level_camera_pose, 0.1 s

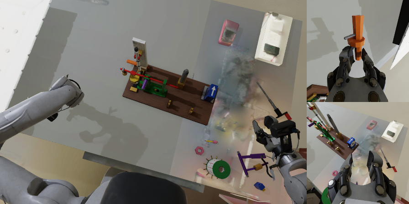R 396 761 94, -27 43 86, 96 0 30, 44. L -433 924 242, -50 84 20, -66 -52 54, 19. Camera 1031, 0 98 21, 100 0 0
R599690274473543586596500530044 L392731310450584520434448554019

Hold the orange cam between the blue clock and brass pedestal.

L397730310451584524437447557000
